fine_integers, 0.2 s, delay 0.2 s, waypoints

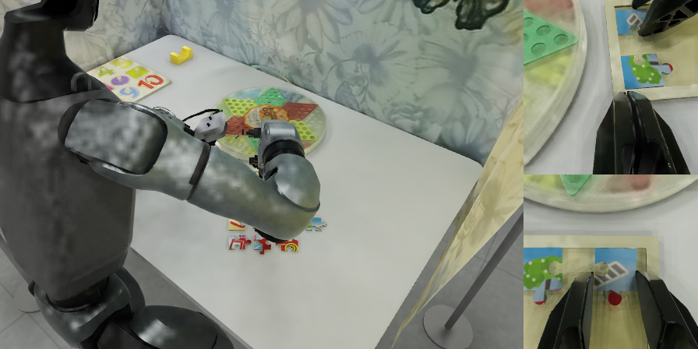R 305 -103 15, 44 34 -83, 62 -78 1, 28. L 273 -23 13, 45 -69 -56, -84 -54 -1, 0. Camera -156 -451 579, 55 46 -70, 64 -77 0
30485,-10286,1505,-26833,-9418,-8191,2773,27322,-2254,1344,21469,-11699,11383,0

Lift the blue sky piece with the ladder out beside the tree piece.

30337,-11052,2834,-26804,-9347,-8136,2346,27019,-1942,673,21746,-11625,10938,0
